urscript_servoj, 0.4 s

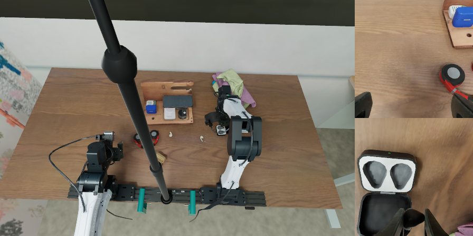R joints 2 107 72 -45 10 -104, 371 -275 68, 16 -17 -97, 96 24 12, 17. L joints 0 10 18 -42 0 0, 194 253 145, 83 1 -56, 1 -100 0, 72. Camera -152 -36 1001, 49 0 -87, 3 -100 1
servoj([0.0315, 1.8701, 1.2492, -0.7861, 0.1658, -1.8084]) # right
rq_move(208) # right
servoj([-0.0019, 0.1710, 0.3073, -0.7372, 0.0048, -0.0008]) # left
rq_move(55) # left

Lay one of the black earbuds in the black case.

servoj([0.0603, 1.8916, 1.2387, -0.7848, 0.1532, -1.8725]) # right
rq_move(218) # right
rq_move(52) # left
